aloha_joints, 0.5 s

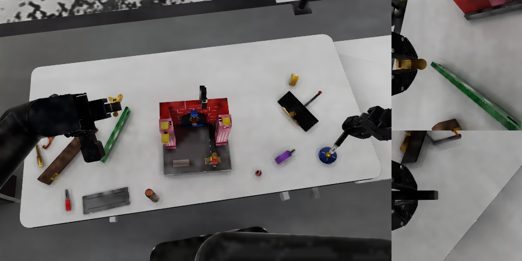R joints -1 -33 -27 -81 -108 65 -66, 367 -493 93, 26 1 -97, -75 -62 -21, 14. L joints -63 49 -78 -76 -74 -35 -22, 568 242 126, 47 -23 -85, 8 97 -22, 14. Camera 141 58 925, 35 -7 -93, -19 -98 0
[-1.093, 0.855, -1.368, -1.322, -1.295, -0.606, -0.377, 0.14, -0.021, -0.570, -0.475, -1.421, -1.879, 1.126, -1.154, 0.14]

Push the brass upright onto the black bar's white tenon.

[-1.006, 1.028, -1.284, -1.634, -1.113, -0.502, -0.425, 0.00, 0.121, -0.353, -0.624, -1.715, -1.928, 0.993, -1.174, 0.00]
